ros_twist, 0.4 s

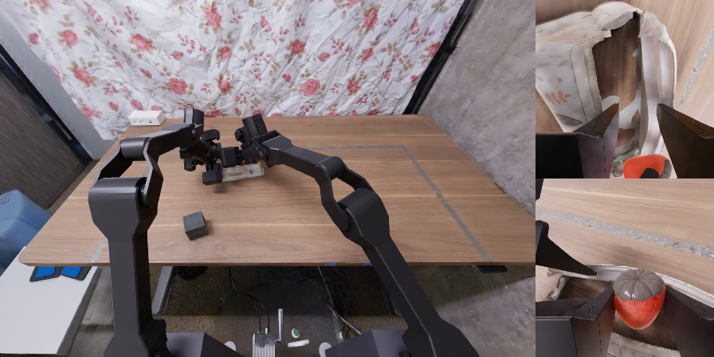R 571 136 67, 61 52 -60, 49 -84 -23, 33. L 562 204 43, 48 -27 -84, 88 10 47, 31. Camera 4 35 545, 69 0 -73, -1 -100 -1

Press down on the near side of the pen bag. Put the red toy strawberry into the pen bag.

right_twist: {linear: {x: -0.001, y: 0.001, z: -0.016}, angular: {x: 0.00, y: 0.00, z: 0.00}}
right_gripper: {position: 0.027}
left_twist: {linear: {x: 0.000, y: 0.000, z: 0.000}, angular: {x: 0.00, y: 0.00, z: 0.00}}
left_gripper: {position: 0.031}
